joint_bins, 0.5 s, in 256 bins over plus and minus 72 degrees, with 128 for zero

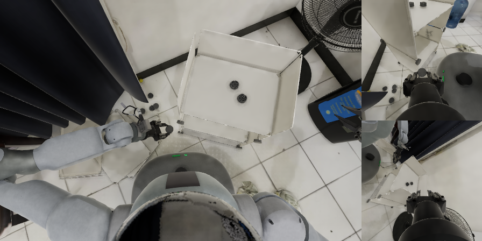R joints -128 40 144 112 46 15 -85, 257 -431 776, 74 51 -45, 56 -9 82, 30. L joints -14 -22 77 -129 -60 34 4, 315 57 351, 20 -56 -81, -94 -33 0, 39. Camera 136 5 1243, 24 -1 -97, -4 -100 0

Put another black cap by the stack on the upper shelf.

128 128 128 128 128 128 128 78 96 102 125 112 66 138 88 72
